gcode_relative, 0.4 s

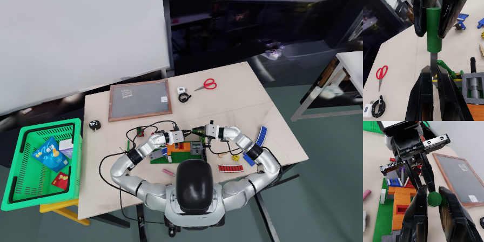R 295 -10 249, 23 94 -27, 93 -13 34, 13. L 309 15 211, 38 -88 -29, -84 -20 -50, 6. Camera -153 31 1095, 51 2 -86, -1 -100 -2

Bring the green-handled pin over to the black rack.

T1 G91 G1 X0.9 Y-1.0 Z-1.1 A-0.1 B0.1 C-0.4 S0.0
T2 G91 G1 X0.4 Y0.1 Z0.3 A0.0 B0.0 C0.0 S21.7
